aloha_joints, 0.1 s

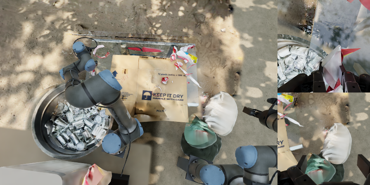R joints -73 -54 -112 -78 81 14, 373 -369 412, 45 -2 -89, 0 -100 2, 87. L joints -40 -120 -100 -50 90 24, 495 686 19, -1 0 -100, 43 -90 0, 27. Camera 53 148 1246, 28 9 -96, 29 -96 0
[-0.704, -2.096, -1.742, -0.875, 1.574, 0.414, 0.31, -1.276, -0.951, -1.960, -1.353, 1.422, 0.248, 0.99]

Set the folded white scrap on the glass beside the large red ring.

[-0.704, -2.104, -1.749, -0.860, 1.574, 0.414, 0.65, -1.276, -0.951, -1.960, -1.353, 1.422, 0.248, 0.99]
